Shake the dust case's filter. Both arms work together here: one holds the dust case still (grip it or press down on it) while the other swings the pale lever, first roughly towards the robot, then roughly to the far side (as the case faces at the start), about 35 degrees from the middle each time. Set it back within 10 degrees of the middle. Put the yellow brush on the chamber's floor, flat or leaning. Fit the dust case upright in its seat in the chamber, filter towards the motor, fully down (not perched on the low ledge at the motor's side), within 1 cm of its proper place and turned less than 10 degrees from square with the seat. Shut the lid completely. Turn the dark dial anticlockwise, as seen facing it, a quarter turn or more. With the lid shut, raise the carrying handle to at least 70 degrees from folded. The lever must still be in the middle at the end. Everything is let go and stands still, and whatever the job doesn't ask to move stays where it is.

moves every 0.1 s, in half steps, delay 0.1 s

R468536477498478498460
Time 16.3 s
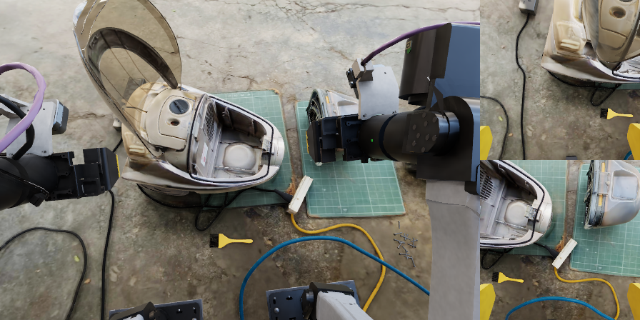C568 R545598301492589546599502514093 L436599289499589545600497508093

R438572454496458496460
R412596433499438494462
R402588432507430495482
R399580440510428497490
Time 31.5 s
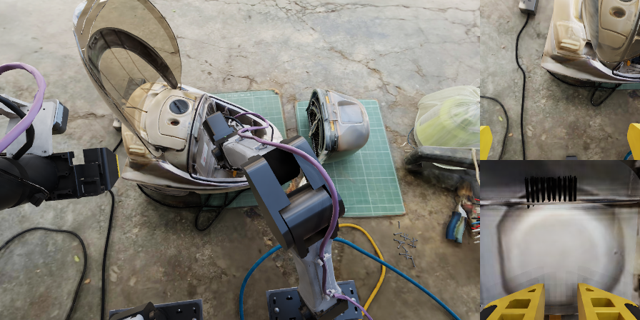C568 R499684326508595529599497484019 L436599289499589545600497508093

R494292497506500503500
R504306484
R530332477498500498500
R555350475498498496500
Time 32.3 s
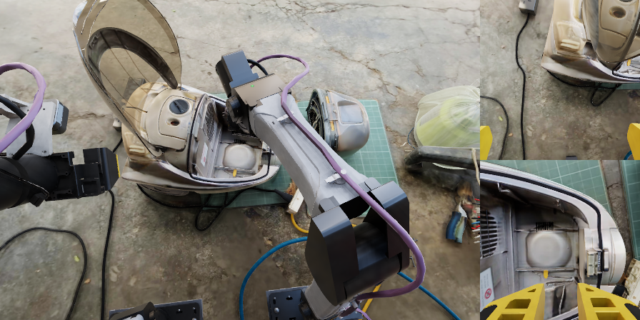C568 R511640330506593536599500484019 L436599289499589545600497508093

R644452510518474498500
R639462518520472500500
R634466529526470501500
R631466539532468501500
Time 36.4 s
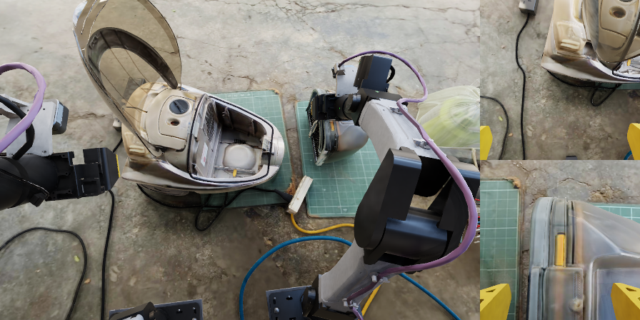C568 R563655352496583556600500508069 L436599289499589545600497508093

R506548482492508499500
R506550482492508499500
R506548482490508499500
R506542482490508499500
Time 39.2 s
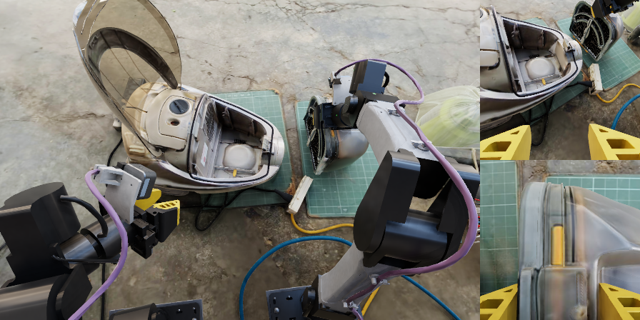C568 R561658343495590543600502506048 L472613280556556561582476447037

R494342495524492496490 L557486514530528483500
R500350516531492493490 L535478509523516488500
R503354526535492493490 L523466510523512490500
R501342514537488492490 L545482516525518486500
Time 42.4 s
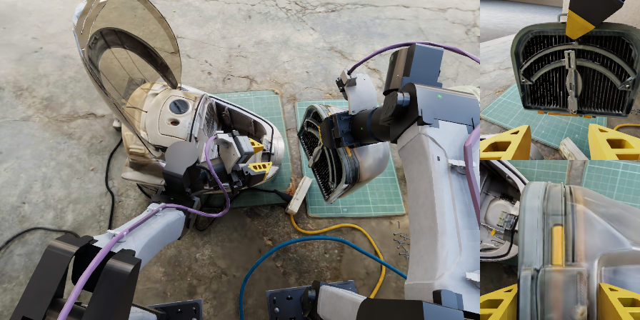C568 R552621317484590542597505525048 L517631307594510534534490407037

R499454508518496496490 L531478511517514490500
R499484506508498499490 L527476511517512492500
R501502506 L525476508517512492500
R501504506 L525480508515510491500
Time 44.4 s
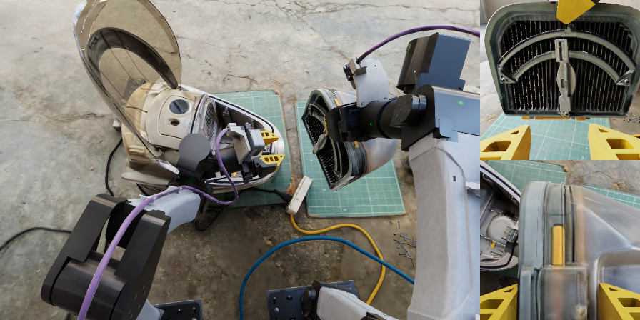C568 R552613318485585551596500527048 L524629310597500525525498403037

hold
L525502507
L551504511500498502500
L571504515
L573508517497496506500
L546514521495492506500
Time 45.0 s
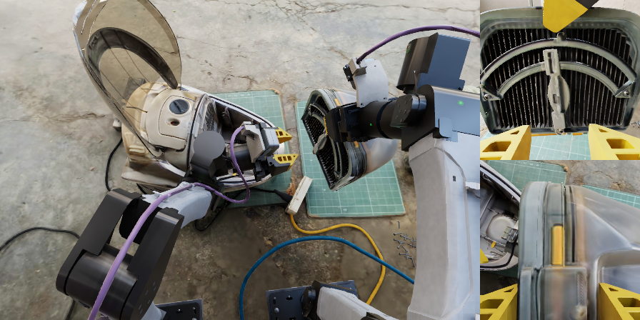C568 R552613318485585551596500527048 L533628310598498521521501402037

L536520524493488507500
L532524523493488507500
L534522521493490507500
L532520517493490507500
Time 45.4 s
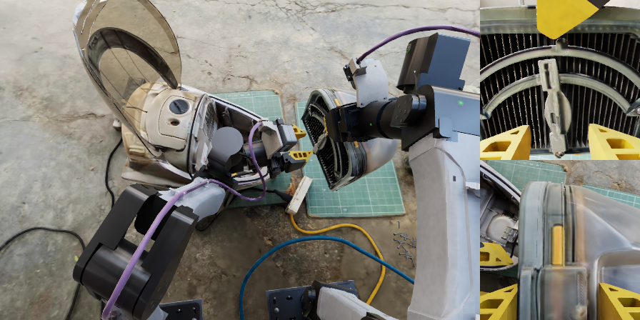C568 R552613318485585551596500527048 L540628312598499521521500402037

L525518516495492508500
L519518516495492508500
L516518518495492508500
L511520513495492508500
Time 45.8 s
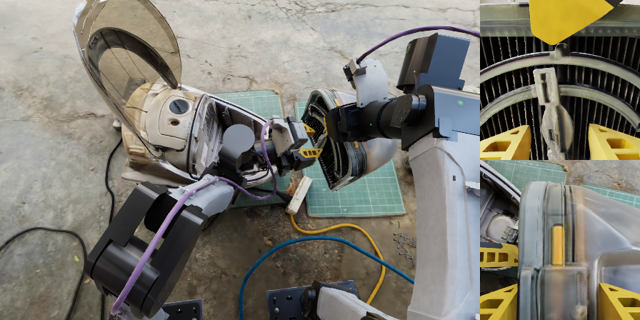C568 R552613318485585551596500527048 L545628313598500522522499402037

L513520513495492506500
L515520512497492506500
L515518513497494506500
L509516511497494506500
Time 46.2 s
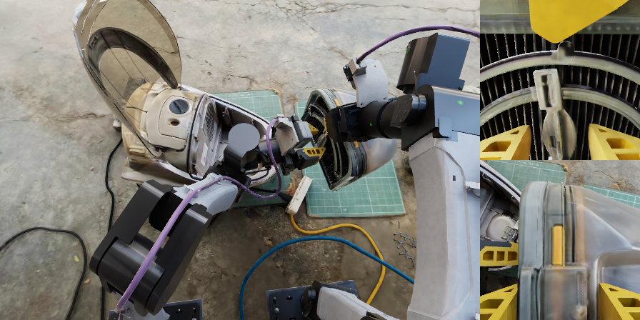C568 R552613318485585551596500527048 L547629314597500522522499403037

L503514510497494506500
L501514508497494506500
L501516508497494506500
L501514508497494506500
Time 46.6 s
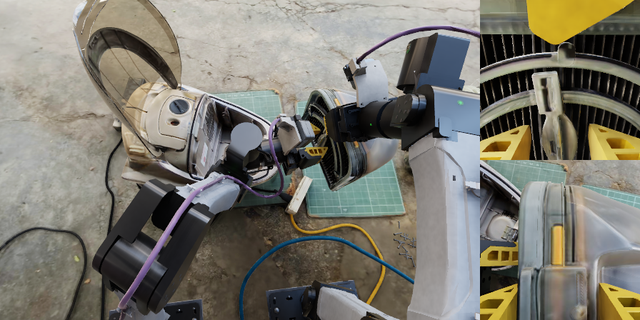C568 R552613318485585551596500527048 L548629314597500522522499403037

L501512508498494504500
L500510504
L500506502
hold
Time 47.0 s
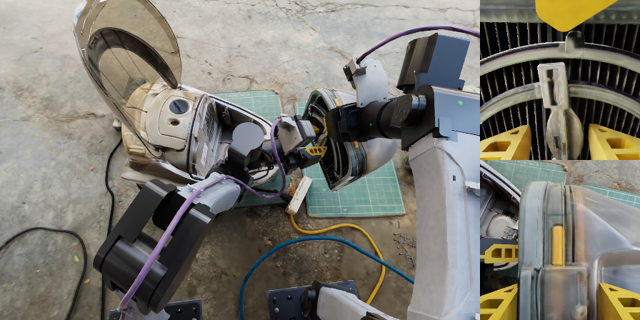C568 R552613318485585551596500527048 L548630315597502525525499403037

hold
L500500498500500500464
L500500498500502500464
L500500498500500500486
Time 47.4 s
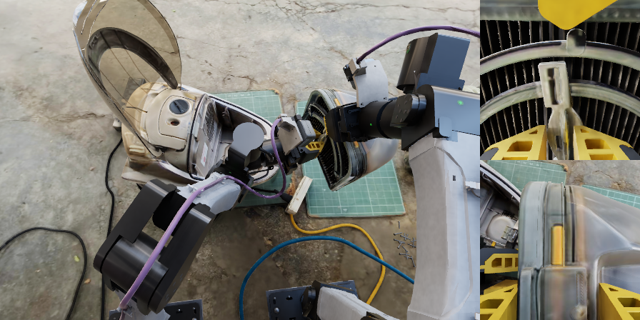C568 R552613318485585551596500527048 L548630315597503525525499403012

L500500498500500500491
L500500498500500500491
L500500498500500500491
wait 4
L501502490514502503491
L504502482529502509491
L504504476541502512491
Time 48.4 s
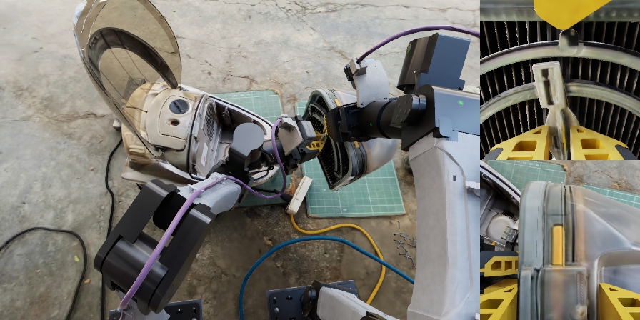C568 R552613318486585551596500527048 L548630315597503525525501403010

L503504472547500513491
R496496500 L501504472551498513491
R496494500 L501504472553498513491
R496492502 L499504474553498515491
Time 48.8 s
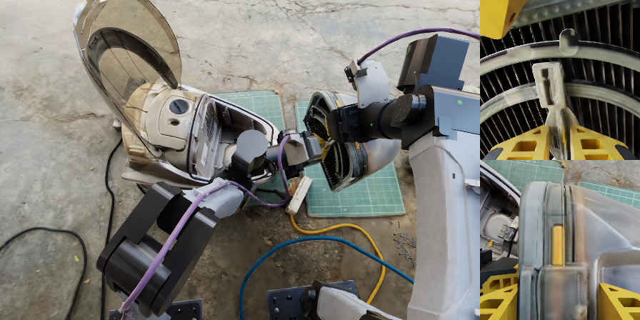C568 R553614318486586550597500526048 L550632311597503523522524405010

R494492501 L498506476551496515491
R494492501 L496508476551496515491
R496492502 L496510478551496515491
R496492502 L496506483537496512491
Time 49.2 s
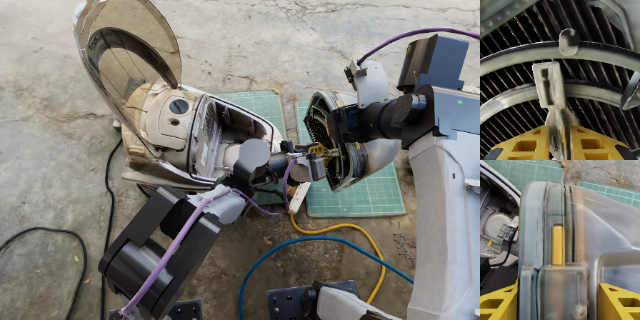C568 R553614318487586550596500526048 L551634307597503522518549415010

R496492502 L495504491525494508491
R496492502 L492498501504494502491
R496492502 L489492509488494499491
R496492502 L489490513476494496491
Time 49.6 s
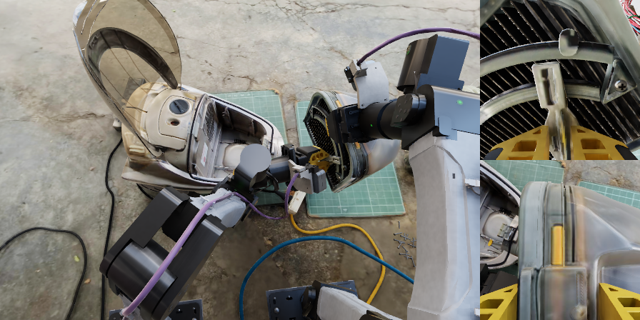C568 R553614318487586550596500526048 L551635305597503522516560422010

R496492502 L488486517469494493491
R496492502 L488484525455494490491
R496492504 L487480529445494489491
R496492504 L485480533437496486491
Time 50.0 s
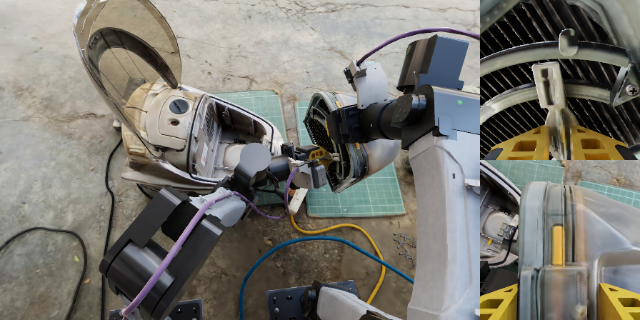C568 R553614317487586549596500527048 L551634306597503523519551416010

R496492504 L485482535435496486491
R496492502 L485484535433496485491
R498492502 L484486537435498486491
R498492502 L487490535435498484491
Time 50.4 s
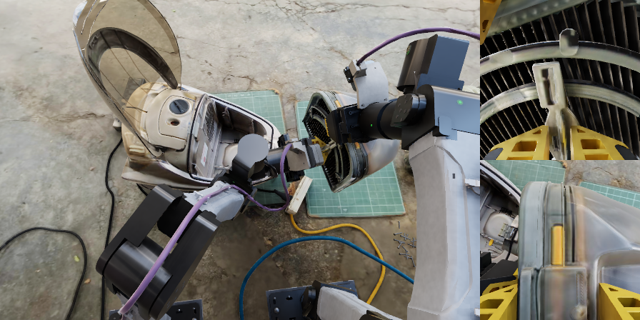C568 R553614318486586550596500527048 L550632311597503524523525406010

R500494502 L489492535435500484491
L489498533435500484491
L491502531435500484491
L491504531435500482491
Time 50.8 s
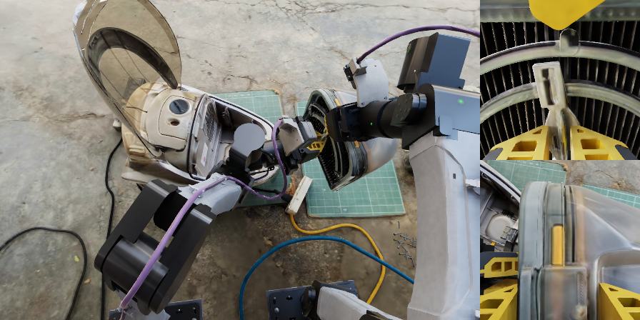C568 R552613318485585550596500527048 L548631316597503526526497403010

L491508531435502482491
L491510531435502482491
L489510531435502482491
L487514529437500484491
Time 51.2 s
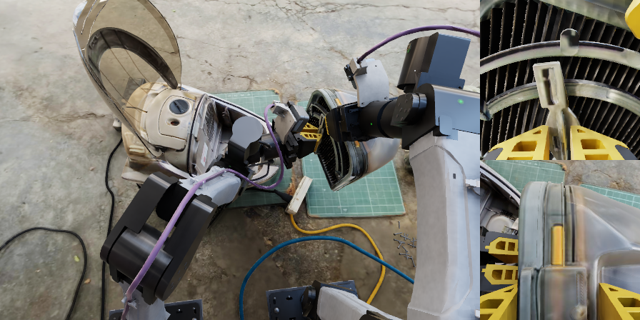C568 R553613318486585551596500527048 L547632320597502526525468409010

L487516529437500484491
L490512521451502487491
L492508515465502491491
L496498502496502498491
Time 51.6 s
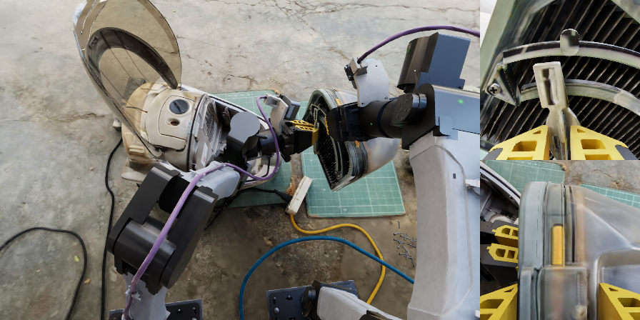C568 R553613318486585551596500526048 L546633324596503527524444420010

L499490492520504504491
L500486484535504509491
L500484480547502513491
L501484474553502515491
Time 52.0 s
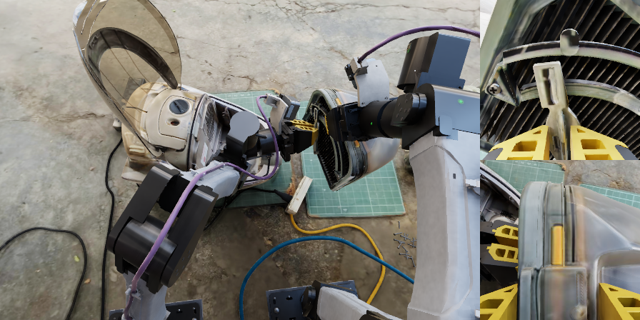C568 R553613318486585551597500526048 L546633323597502526523448417010

L501486470553500515491
L498492478539500512491
L498492480535500511491
L500494480535498509491
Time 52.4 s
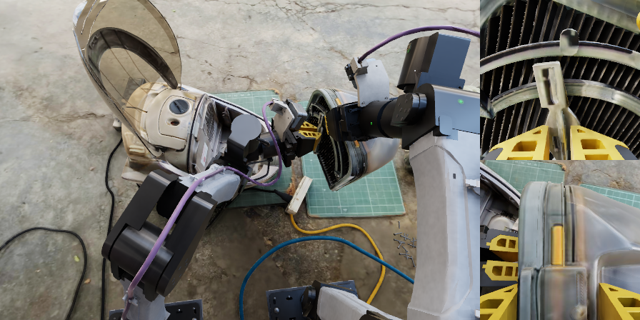C568 R553613318486585551597501526048 L547631320597502524524469408010

L498494480533498509491
L500496478535498511491
L500496478535498511491
L500498478535498511491
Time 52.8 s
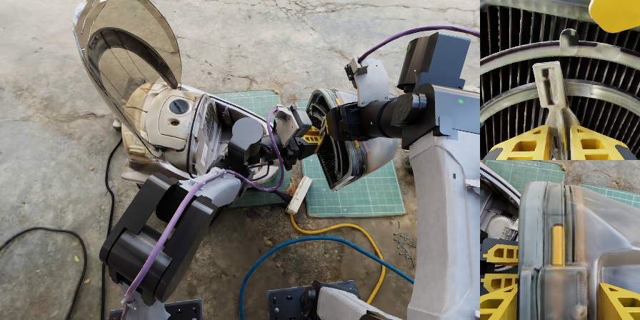C568 R553613318486585551597501526048 L548631318597502524524485404010

L498498484523498508491
L497500490514496505491
L497500494506496505491
L494500495504496502491
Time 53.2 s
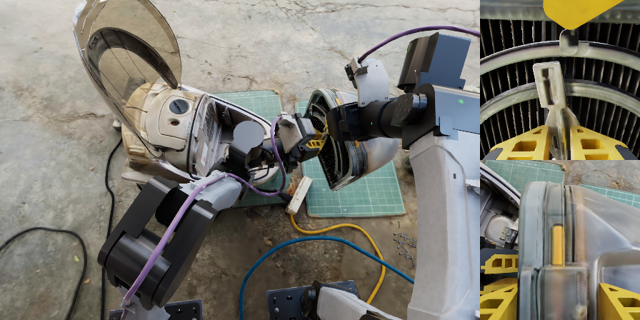C568 R553613318486585551597500526048 L548631316597502523523497403010

L494500495
L494500495
L494500497
L496500500
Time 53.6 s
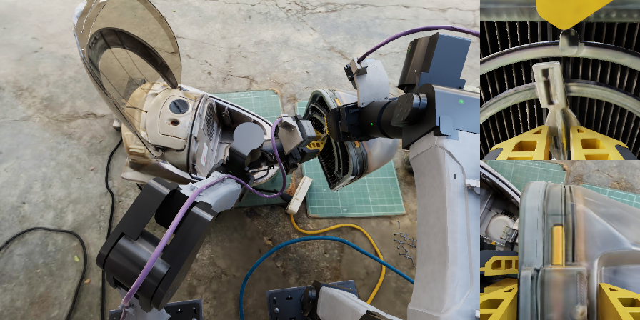C568 R553613318485585550596501527048 L548631315597502524524499403010

hold
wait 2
L498500500498500502527
L498500500498500502527
L498498500498500500520
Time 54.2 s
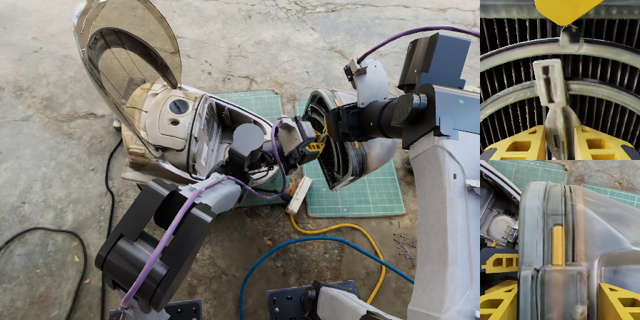C568 R552613318484585551596501527048 L548632315597504526526498403025

R506504501 L500486500
R506506501 L502480500504502496500
R506506501 L502482498504502496500
R506506501 L475482492504502496500
R506506501 L449480485504502496500
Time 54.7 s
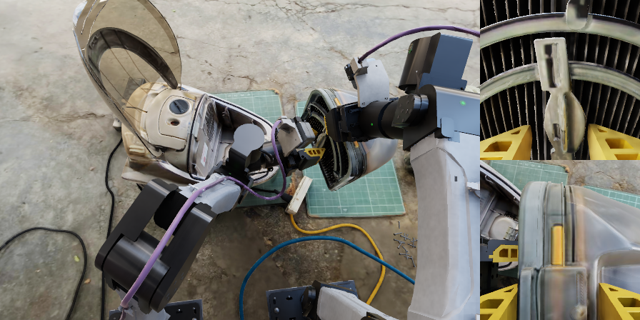C568 R552613318484585551596502527048 L547633315596505526526497404036

R506506501 L428480475
R506506501 L414476476504500496500
R504506500 L440476478507502495500
R504504502 L445470470507500495500
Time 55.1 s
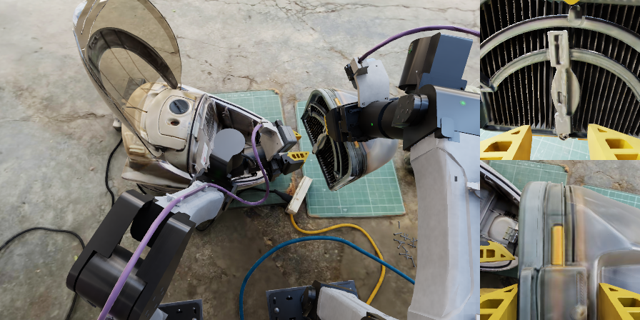C568 R552613318485585551596501527048 L536632313595507529530495405036

R502504502 L441468464507498495500
R502504502 L432468459504494496500
R500504502 L425460463504490496500
R500504502 L427462463502490498500
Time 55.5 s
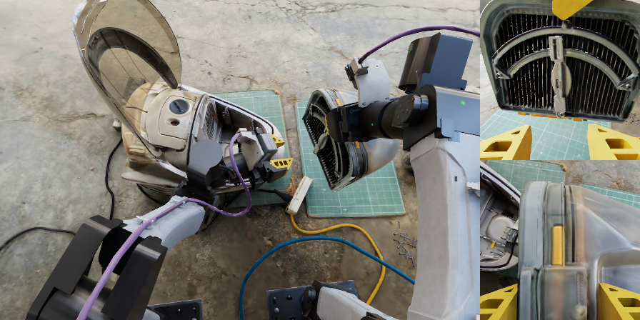C568 R553613318486585551596500526048 L527628307594506534534496406036

R500504502 L425472461498488500500
L448490473494492501500
L449500471490494501500
L443504468486492503500
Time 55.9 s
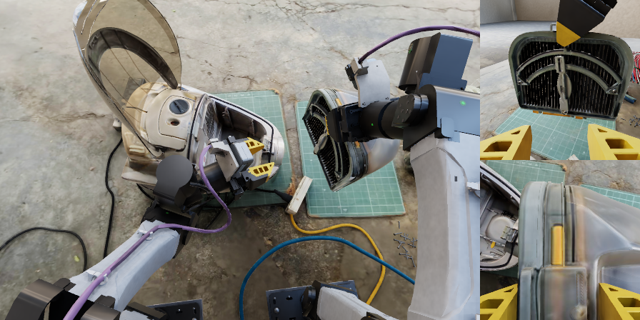C568 R553613318486585551597500526048 L516620302591502541541499409036

L427502461484488502500
L447496469488492501500
R481502506500506500490 L449498467486494501500
R463502512500512500490 L445510467482494502500
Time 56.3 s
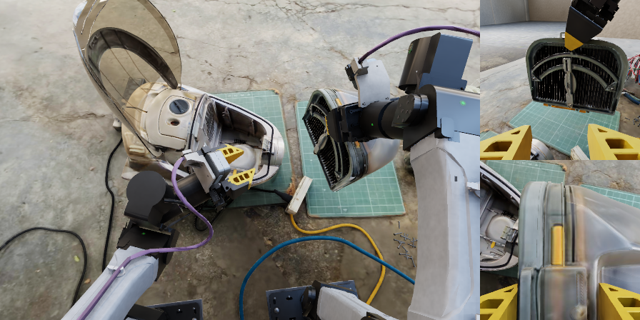C568 R553613318486585551597500526048 L506615297587502548548499412036

R448500517500516500490 L430508459480490502500
R463498512500516502490 L451508467482496502500
R471496513502522500490 L451510467482496502500
R472496515502526500490 L447518467478494502500
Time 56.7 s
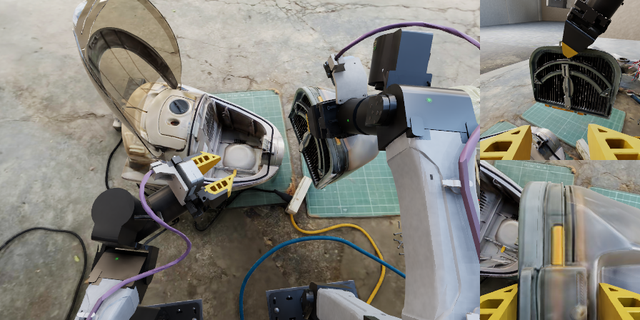C568 R544613320486585550597501525048 L495611292583502555555498417036

R462494518502528498490 L431510463478490502500
R470494515502522500490 L455510467482496500500
R472494519502524500490 L454512473480498500500
R474494524502528498490 L448508481478496500500
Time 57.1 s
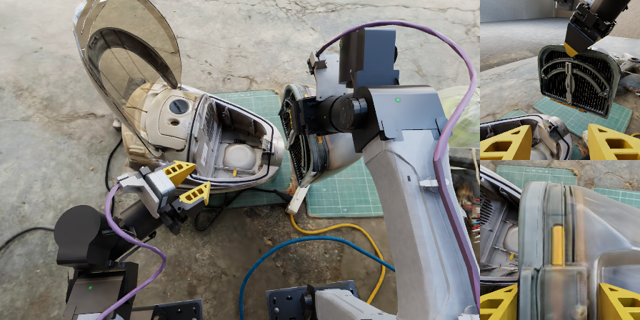C568 R536613320489585551598502518048 L485609288578505563563496422036

R465492529502530496490 L429492483482492500500
R457486532504530496490 L429470489488492499500
R458478534506532497490 L432466493490494499500
R463476533506534497490 L432472497486494497500
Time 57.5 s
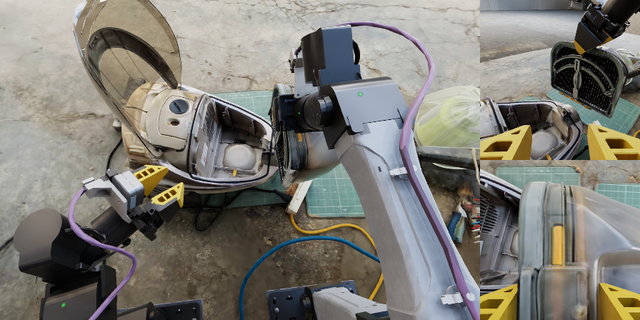C568 R527615323494586550600501510048 L472607288570510571572493431036

R484480525506530497490 L458484496488500497500
R488486519503528494490 L458488502488500495500
R486488517501528494490 L451486507486496495500
R474488520501528492490 L430474515488490495500
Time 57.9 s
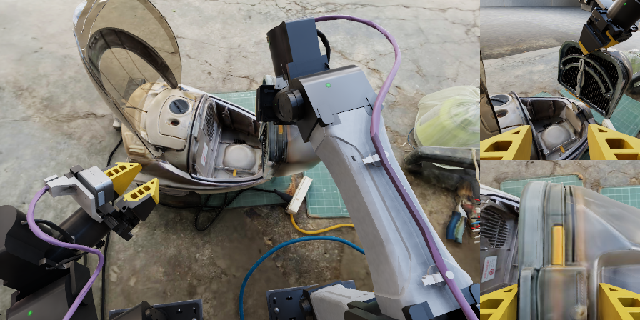C568 R520613326497585552600502501048 L462603288564513576577492436036

R481492512501524492490 L449476511492494495500
R485494505499522492490 L451480509493496493500
R490496503497522492490 L447482511491494493500
R485494509497522490490 L430466515492490495500
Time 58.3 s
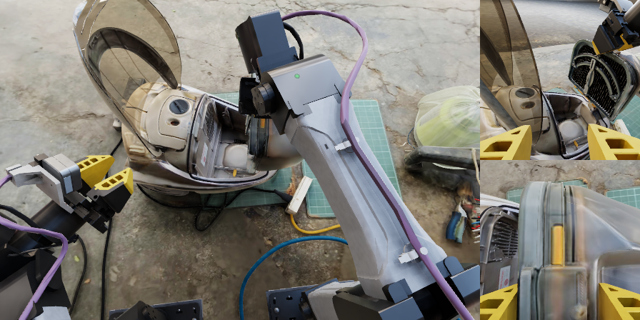C568 R512612329500584554600504495048 L451600292557516581582489444036

R491496505497520490490 L449474511495494493500
R490498501497516490490 L449478511495494493500
R492500499495516487490 L445478513493492491500
R488500501495514487490 L426468519493486493500
